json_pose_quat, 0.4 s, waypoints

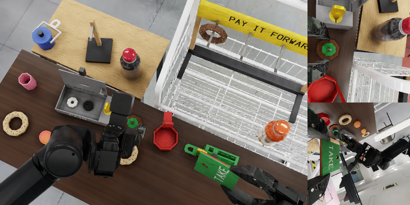R 306 -31 240, 11 99 -13, 41 7 91, 72. L 370 236 40, 50 6 -87, 12 -99 0, 41. Camera 190 89 985, 27 12 -96, 40 -92 0
{"right": {"position": [0.306, -0.031, 0.240], "rotation": [0.099, -0.196, -0.724, -0.654], "gripper": 0.072}, "left": {"position": [0.370, 0.236, 0.040], "rotation": [0.017, -0.964, -0.060, -0.258], "gripper": 0.041}}

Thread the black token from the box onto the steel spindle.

{"right": {"gripper": 0.058}, "left": {"position": [0.366, 0.258, 0.101], "rotation": [0.030, -0.969, -0.165, -0.182], "gripper": 0.042}}
